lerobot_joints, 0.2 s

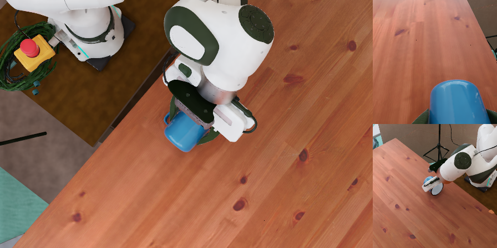R joints -49 -39 54 -158 -1 134 142, 363 -88 61, -3 -50 -86, -99 10 -2, 79. Camera 423 -168 938, -8 10 -99, 81 59 0
{"j1.pos": -48.9, "j2.pos": -39.3, "j3.pos": 54.2, "j4.pos": -158.0, "j5.pos": -0.6, "j6.pos": 133.8, "j7.pos": 141.7, "grip.pos": 94}

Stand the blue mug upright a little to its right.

{"j1.pos": -43.8, "j2.pos": -38.5, "j3.pos": 37.7, "j4.pos": -156.8, "j5.pos": 7.8, "j6.pos": 130.4, "j7.pos": 128.2, "grip.pos": 46}
